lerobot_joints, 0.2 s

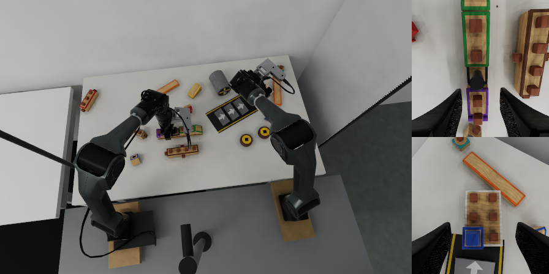R joints 20 120 -94 -32 68 88, 467 -259 103, 27 -43 -86, -84 -54 0, 81. L joints -32 111 -83 -3 63 61, 333 118 79, -1 -3 -100, -100 -3 1, 49. Camera -46 -5 908, 37 -2 -93, -9 -100 -2
{"right_j1.pos": 19.9, "right_j2.pos": 120.0, "right_j3.pos": -93.6, "right_j4.pos": -32.5, "right_j5.pos": 67.9, "right_j6.pos": 88.0, "right_grip.pos": 86, "left_j1.pos": -32.0, "left_j2.pos": 110.7, "left_j3.pos": -83.0, "left_j4.pos": -3.3, "left_j5.pos": 62.7, "left_j6.pos": 60.6, "left_grip.pos": 52}

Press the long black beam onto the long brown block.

{"right_j1.pos": 19.9, "right_j2.pos": 120.0, "right_j3.pos": -93.6, "right_j4.pos": -32.5, "right_j5.pos": 67.9, "right_j6.pos": 88.0, "right_grip.pos": 86, "left_j1.pos": -32.7, "left_j2.pos": 111.1, "left_j3.pos": -83.7, "left_j4.pos": -1.4, "left_j5.pos": 62.5, "left_j6.pos": 59.7, "left_grip.pos": 52}
